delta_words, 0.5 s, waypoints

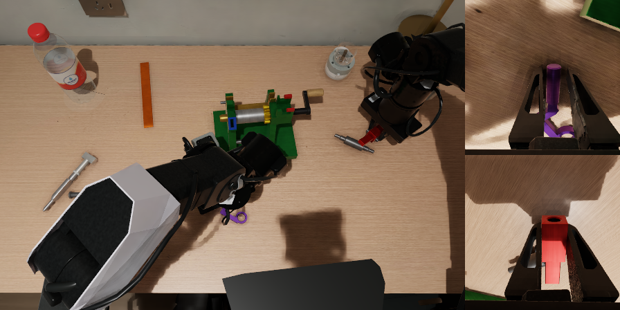R 301 658 312, 3 100 -2, 58 -4 -81, 20. L -24 670 193, -12 95 28, 91 -1 41, 21. Camera 683, 0 93 37, 100 0 0

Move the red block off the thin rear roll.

R left 36 up 46 near 38 tipaway 6 ccw 12 tipright 4 close 20 L left 15 up 40 near 22 cw 1 open 10
